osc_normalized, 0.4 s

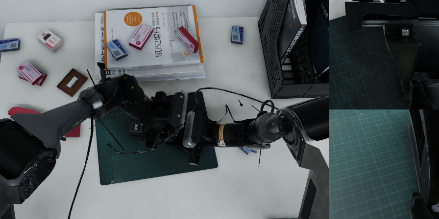R 266 -44 14, 17 82 -54, 98 -21 0, 34. L 267 -37 47, -10 -49 -87, -98 20 0, 29. Camera -3 -10 854, 38 -2 -93, -3 -100 0

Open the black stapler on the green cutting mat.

[-0.002, -0.002, 0.000, -0.004, -0.006, 0.008, 0.54, 0.013, 0.124, 0.223, 0.017, -0.006, 0.011, 0.48]
